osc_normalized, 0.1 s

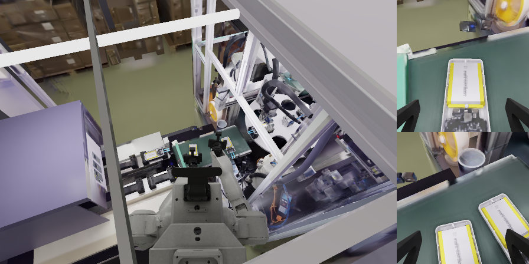R 662 -148 289, 79 -10 -61, -13 -99 1, 89. L 567 42 257, 86 5 -50, 5 -100 -1, 89. Camera -107 -3 1599, 54 0 -84, 1 -100 0

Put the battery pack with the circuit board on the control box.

[0.005, -0.014, 0.009, -0.004, -0.002, -0.006, -1.00, 0.009, 0.011, 0.003, -0.004, -0.004, 0.007, -0.99]
